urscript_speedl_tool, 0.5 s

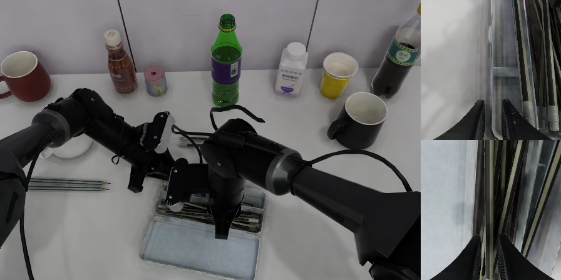R 13 658 277, -4 100 0, 11 1 99, 13. L -81 681 366, 65 75 -15, -21 -2 -98, 13. Camera 713, -1 84 55, 100 1 0

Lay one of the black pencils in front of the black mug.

speedl(in_tool([0.000, -0.001, 0.004, 0.00, 0.00, 0.00]), a=5) # right
rq_move(224) # right
speedl(in_tool([0.003, -0.001, -0.002, 0.00, 0.00, -0.01]), a=5) # left
rq_move(255) # left
